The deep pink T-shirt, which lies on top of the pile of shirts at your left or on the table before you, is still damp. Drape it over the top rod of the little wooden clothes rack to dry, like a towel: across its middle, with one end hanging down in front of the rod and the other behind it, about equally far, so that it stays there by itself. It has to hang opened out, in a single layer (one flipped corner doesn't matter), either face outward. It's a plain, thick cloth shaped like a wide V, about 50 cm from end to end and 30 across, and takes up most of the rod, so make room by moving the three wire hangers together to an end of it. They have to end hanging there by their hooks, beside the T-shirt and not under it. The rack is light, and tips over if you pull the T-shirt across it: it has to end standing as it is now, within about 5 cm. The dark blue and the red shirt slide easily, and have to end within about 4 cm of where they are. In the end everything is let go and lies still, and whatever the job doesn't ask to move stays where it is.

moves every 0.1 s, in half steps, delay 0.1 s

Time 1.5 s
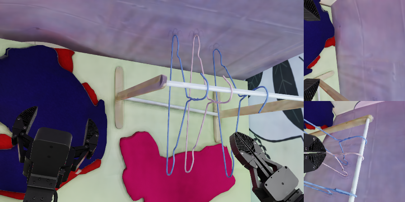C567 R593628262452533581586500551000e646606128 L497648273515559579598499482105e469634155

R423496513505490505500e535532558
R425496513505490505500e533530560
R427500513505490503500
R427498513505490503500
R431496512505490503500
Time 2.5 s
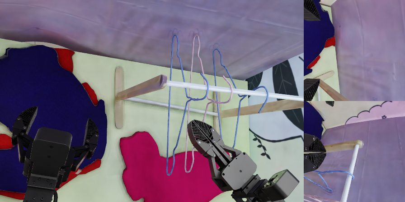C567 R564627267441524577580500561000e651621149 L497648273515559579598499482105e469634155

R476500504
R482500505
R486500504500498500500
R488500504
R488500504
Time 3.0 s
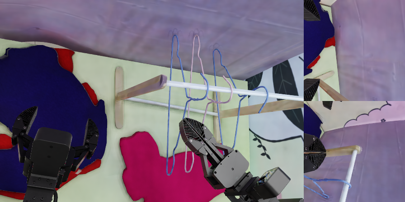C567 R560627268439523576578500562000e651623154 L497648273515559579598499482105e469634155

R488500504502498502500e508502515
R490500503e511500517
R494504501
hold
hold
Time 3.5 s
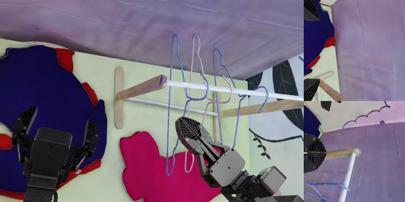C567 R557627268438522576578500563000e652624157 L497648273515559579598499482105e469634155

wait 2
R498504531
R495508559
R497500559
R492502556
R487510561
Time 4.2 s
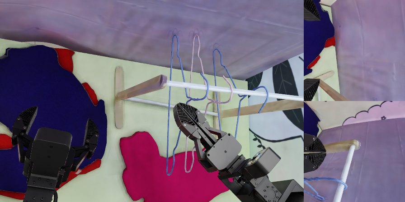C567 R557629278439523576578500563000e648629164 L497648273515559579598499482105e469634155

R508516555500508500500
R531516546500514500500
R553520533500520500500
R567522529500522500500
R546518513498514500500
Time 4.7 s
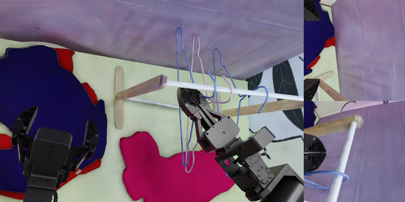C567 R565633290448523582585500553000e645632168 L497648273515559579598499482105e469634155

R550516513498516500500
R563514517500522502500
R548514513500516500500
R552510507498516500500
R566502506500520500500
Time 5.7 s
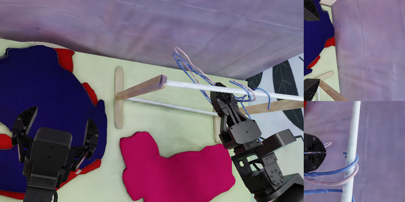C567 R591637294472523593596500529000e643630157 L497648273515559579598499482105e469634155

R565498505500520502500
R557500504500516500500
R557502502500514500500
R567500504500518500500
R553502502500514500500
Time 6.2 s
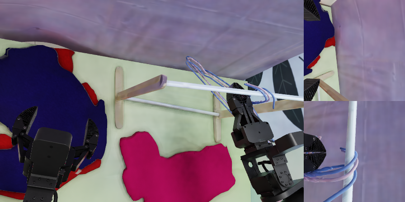C567 R605636296485523596599500515000e640630153 L497648273515559579598499482105e469634155

R553502502500514500500
R567502502500516500500
R551502501500512500500
R549502501500510500500
R557502502500512500500
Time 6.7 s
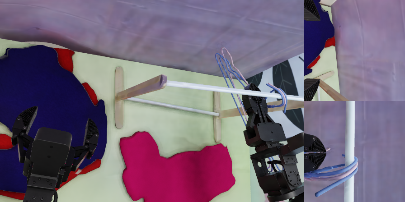C567 R618636296496522597600500504000e638630151 L497648273515559579598499482105e469634155

R547500501500510500500
R538500498500506500500
R540502498498504500500
R542502498498506500500
R526500500
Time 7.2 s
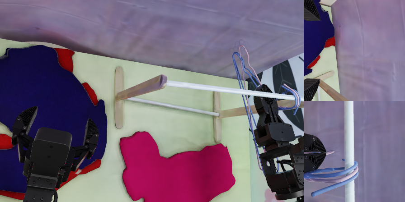C567 R628636297502523597600500498000e638629150 L497648273515559579598499482105e469634155

R520502499e514492496
R522502499e514490496
R524502498500502498500
R518502499
R514502498500502500500
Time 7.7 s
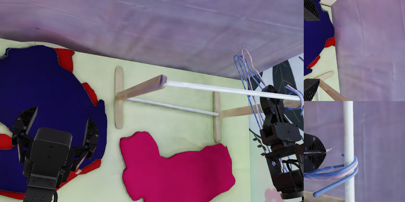C567 R633636297503523597600500497000e640628150 L497648273515559579598499482105e469634155

R514500498
R514502498
R514502500
R512502498500502500500
R508500499
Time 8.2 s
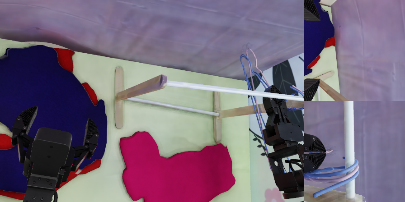C567 R635636297504523597600500496000e641628150 L497648273515559579598499482105e469634155

R506500499
R506500499
R504500499
hold
hold
R481500495500502500540 L517524489491502491460
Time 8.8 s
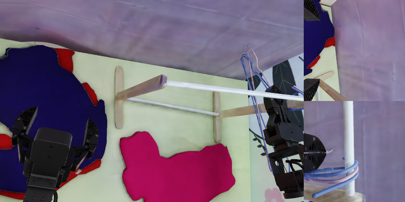C567 R636636297504523597600500496000e640628149 L497648273515559579598499482105e470634155

R458502490500502500540 L535546479482502485460
R448502489500498500540 L533546479484502484460
R454504489500494498531 L536544481484502484460e498498498
R458506488501494496519 L539554474479502481461e494498501
R462506487501494496510 L529550479482502485471
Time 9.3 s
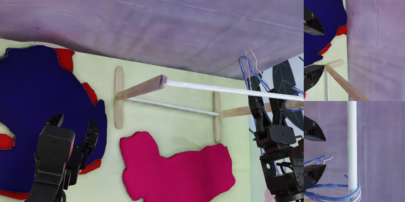C567 R628637295505522597600498496050e639628148 L506658268524567570597484481054e473635156

R463508485501492494500 L532546481484500484484
R465508485503492492500 L541552476479502483495
R468510487501492494500 L537548476482502485500e482494501
R469514484501490492500 L533546479484502484500e465490499
R471516482502488488500 L536558470479504483500
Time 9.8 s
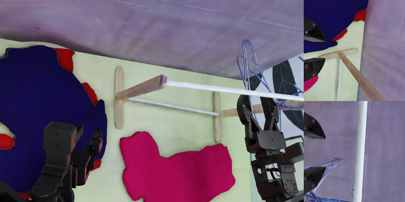C567 R621638292501520598600492501056e640626145 L514669263535573559593468484033e474636156

R475518483500490488500 L537550474482504485500
R475518483500490488500 L537546478482502485500e481496507
R473516482502488488500 L541550476479502481500e471494510
R477518483501488490500 L531550475482502485500
R477518483501488490500 L535548477482502485500
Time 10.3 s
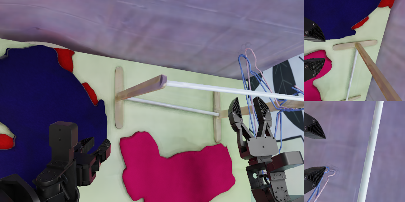C567 R616641288494518598598480509056e644622143 L524682257548575545587452489033e470635157

R475516481502488488500 L539552476479502483500e484500516
R477518481500490488500 L537546478482504485500e478496517
R477518481500490488500 L533550477482504485500
R475516481502488488500 L541552476481502481500
R477518483501490490500 L533546479484502484500
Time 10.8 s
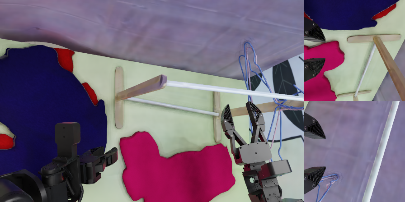C567 R611644284488517598594469517056e648619142 L533694251560574531578438496033e468635161

R486512490499494496500 L530550485484502486500
R493504495 L531556489482502485500
R496502499 L529556488482502487500e496506539
R496502499 L515532494491500493500e489500524
R496502499 L510528499493502495500
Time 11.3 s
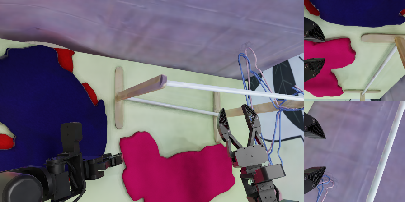C567 R609646283485517597592467520056e649617141 L540706247569569520570429504033e470637168

L512530500493502491500
L508532501491502493500
L508526499493500495500
L508520501495500497500
L506518499495500497500
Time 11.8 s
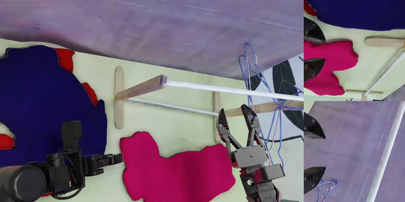C567 R608646282485517597592467520056e649617141 L542713247574566516566425508033e469638173

L504512501
L504512501498500498500
L506510501
L504510501498500498500
L504510501497500496500
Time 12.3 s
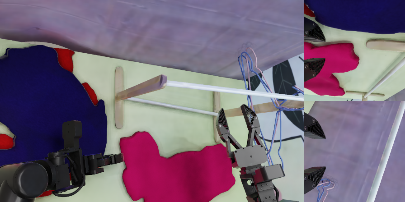C567 R608646282484517597592467521056e649617141 L544716247575565514564424510033e470638175

L502508502
L502504502
hold
hold
hold
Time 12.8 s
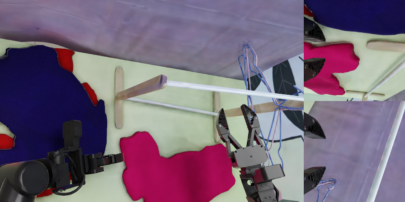C567 R608646282484517597592467521056e649617141 L544717247576564513563423511033e470639176

hold
hold
hold
hold
hold
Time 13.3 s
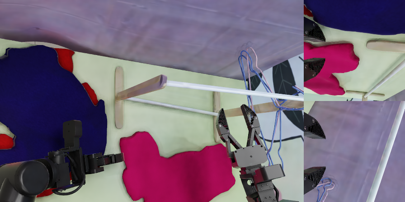C567 R608646282484517597592467521056e649617141 L544717247576564513563423511033e471639176

hold
hold
hold
hold
hold
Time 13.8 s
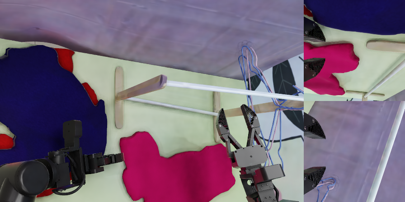C567 R608646282484517597592467521056e649617141 L544717247576564513563423511033e471639176

hold
hold
hold
hold
hold
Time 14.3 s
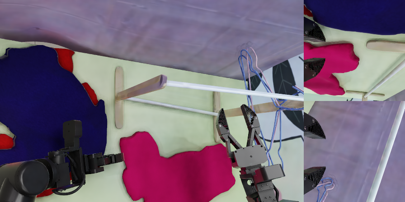C567 R608646282484517597592467521056e649617141 L544717247576564513563423511033e471639176

hold
hold
hold
hold
hold
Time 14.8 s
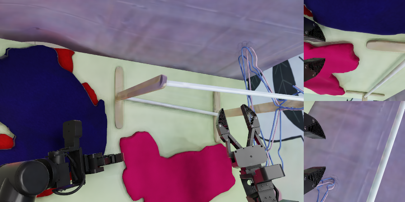C567 R608646282484517597592467521056e649617141 L544717247576564513563423511033e471639176

hold
hold
hold
hold
hold
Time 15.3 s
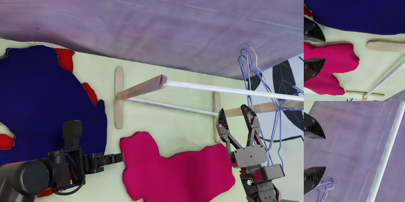C567 R608646282484517597592467521056e649617141 L544717247576564513563423511033e471639177

hold
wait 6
L510512501498502500500
L520524501
L516518500
L512518498
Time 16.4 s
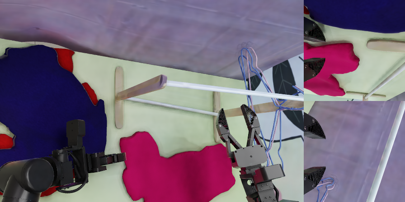C567 R608646282484517597592467521056e649617141 L547719247576564512563423511032e472639178

L514518502
L516518500
L510508501
L508504501
L510504502e493498509
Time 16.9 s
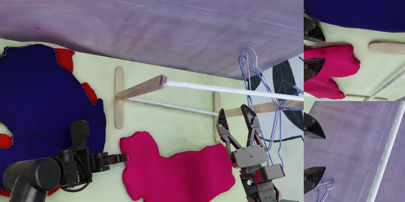C567 R608646282484517597592467521056e649617141 L550723247576564512563423511032e474640180

L514506500e493498509
L506506497
L508502499
L510502501
L510502501
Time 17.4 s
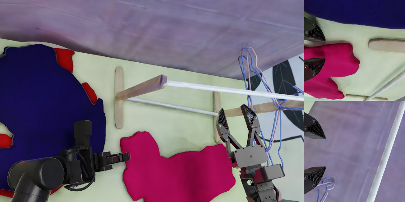C567 R608646282484517597592467521056e649617141 L552724248576564512563423511032e474640181

L506502499
hold
hold
hold
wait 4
L500502498500500502468
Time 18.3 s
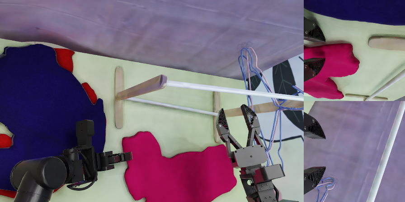C567 R608646282484517597592467521056e649617141 L553724248576564512563423511032e475640182

L498502498500500502468
L502498500500500500477
L500498500500500500489
L498498500500500500489
L498498500500500500489
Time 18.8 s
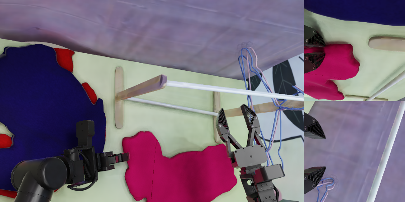C567 R608646282484517597592467521056e649617141 L553724248575565512564424511011e475640181

hold
hold
hold
hold
L494490501498500486490
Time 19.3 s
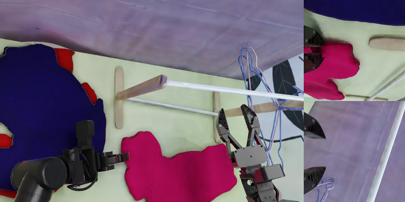C567 R608646282484517597592467521056e649617141 L553724248575565512564424511010e474640182

L486480500498500472490
L480470503496500474490
L484460502497498480490
L493440505500496484490
L493432505500496488490
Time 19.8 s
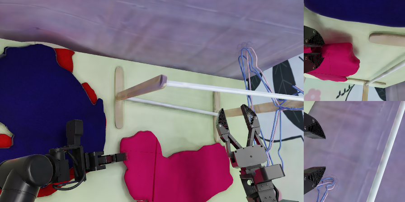C567 R608646282484517597592467521056e649617141 L550716248586550511548413513010e470638183

L492424503501494490490
L488422502501492490491
L483416494501486492491
L478410491501480494491
L480406487501478492491
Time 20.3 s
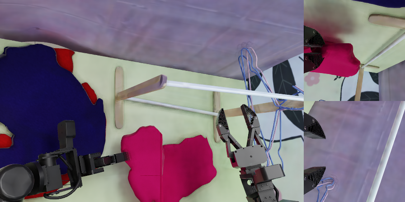C567 R608646282484517597592467521056e649617141 L547697247588543519540410517010e466636172

L478408489501476492491
L478408487501476494491
L478408485501474496491
L479408483503472495491
L479406481503472495491
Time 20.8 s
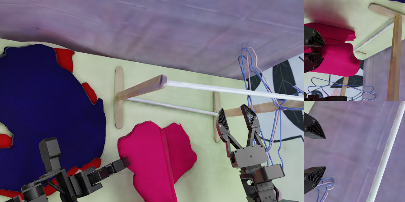C567 R608646282484517597592467521056e649617141 L541674244584539538532408524009e467630149

L479406481501472496491
L479406483501472494491
L488444490501482496491e506458447
L495482497500494498491e489478481
hold
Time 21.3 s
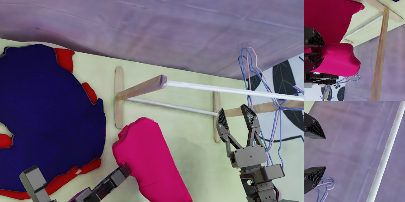C567 R608646282484517597592467521056e649617141 L537656241576536554524407529009e472620130

L504496499
L504496501
L502496502
hold
hold
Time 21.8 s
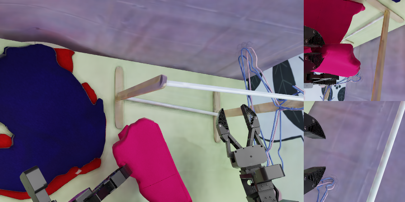C567 R608646282484517597592467521056e649617141 L537656240576536554524407529009e471619130

hold
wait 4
L482476505502496498491
L465452507503494495491
L464456505502494498491
L462458506502494500491e464468489
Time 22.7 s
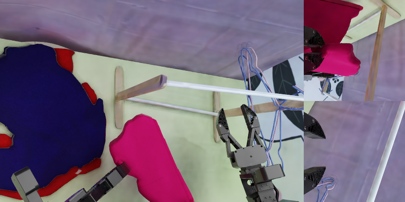C567 R608646282484517597592467521056e649617141 L532648242575533557519406528009e469616129

L460448506504494497491e460464488
L466456503502496498491
R478500487508496489500 L459462508502492498491
R456500474515492480500 L447462512502488498491
R455510472510492486500 L459472510502490498491
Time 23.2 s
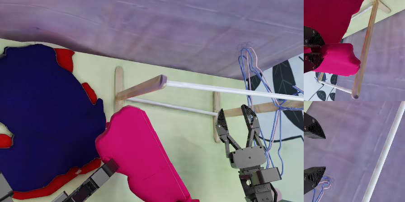C567 R606645281484513598589460520056e649617141 L523637244573529562515405527009e464611126

R457510472510492486500 L454484515502488500491
R453508471515492482500 L441486523502482500491
R457510472512492486500 L444492520500482500491
R458510474510492484500 L444496520500482500491e496482488
R453502472515492480500 L437494523500480500491e495482491
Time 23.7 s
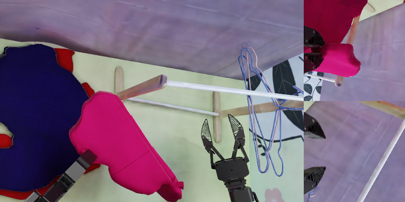C567 R594646274478503597580443520056e650617141 L509633250563526573509404527009e465608123

R458504476512492486500 L446498518498484500491
R454506474512490486500 L444496520500480500491
R448502473517490479500 L435496526500476500491
R458502478512494484500 L450498519500482500491e499488492
R455500480514492484500 L451500521498478500491e504488489
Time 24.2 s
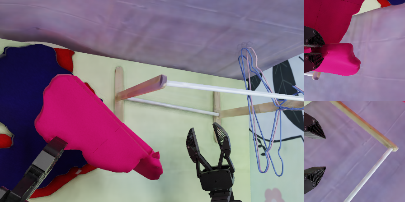C567 R583646267470495595568428517056e649618142 L494631256549526583503404528009e468607121

R442496478521490479500 L443500527496470503491
R432496478521490477500e477522505 L440498529498464502491
R431494482521490477500e472522504 L442496531500464500491
R431492482521488477500 L448494532500464500491e512504498
R433494484523488474500 L455492535498464500491e501506504
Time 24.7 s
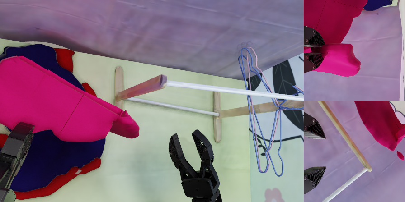C567 R568644262460485590551414508056e645622144 L479632262524528593496405530009e474609120

R431492484523490474500 L482494531496468501491
R429492484521490477500 L495490535496468501491
R428488490519490479500 L506484538498468498491e532558538
R427488499519490479500 L510482537498470498491e521558549
R448488504514494486500 L518488524498482498491
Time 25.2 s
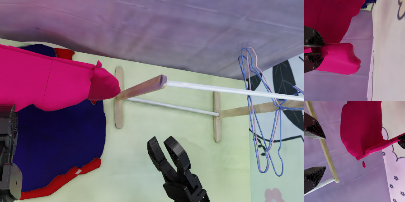C567 R550642259446479582529404494056e641627147 L472631271492533594488406532009e480617125

R449488508512494488500 L516488514502494498491
R437486511514492484500 L505494503e462496506
R437482511514494484500 Le444486504
R437480513516494485500 L506498499
R431482512516492484500 L506500499
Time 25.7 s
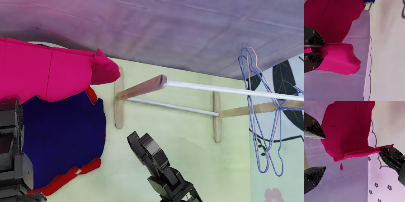C567 R535639260438478575515403483056e634633154 L474630273488533593485406532009e477621130

R433482514516492484500 Le458488504
R434480518514492486500 Le449486508
R434482522514494488500
R439480523512494488500
R462488514507496493500
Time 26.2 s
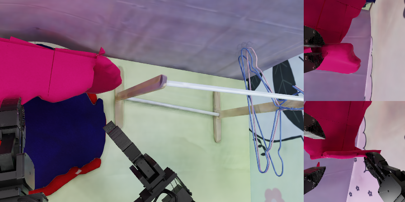C567 R519636264430478568502404472056e627638163 L474630273488533593486406532009e473620130

R474486516506498497500 Le469492507
R472492518505498495500e494508539 Le471492506
R472488518505498495500e497508545
R476492514505496495500
R481494511
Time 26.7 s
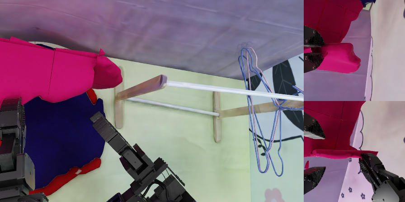C567 R512634268428478566498406467056e624640171 L474630273488533593486406532009e470619131

R485494510
R487494508502500500500
R489496506502498498500e504502526
R489496506e508500529
R489496506504498497500 Le488496502
